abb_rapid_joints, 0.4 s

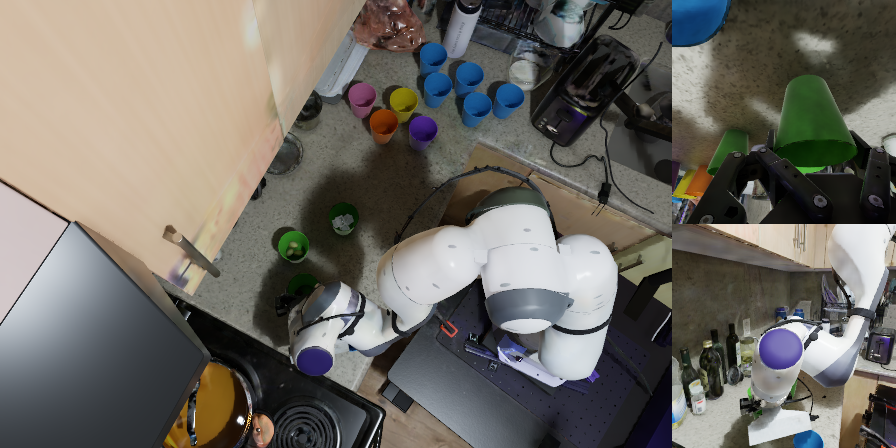R joints 16 24 21 -128 -69 135 132, 485 256 94, 42 -36 -84, 64 77 -1, 78. Camera 285 389 1424, 17 -22 -96, -79 -61 0
MoveAbsJ [16.4,23.6,21.1,-128.1,-69.3,135.0,131.9], vmax, fine, tool0;
g_MoveTo 77.9;

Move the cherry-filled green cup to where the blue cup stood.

MoveAbsJ [18.1,26.7,19.9,-127.0,-73.8,134.1,136.8], vmax, fine, tool0;
g_MoveTo 38.4;
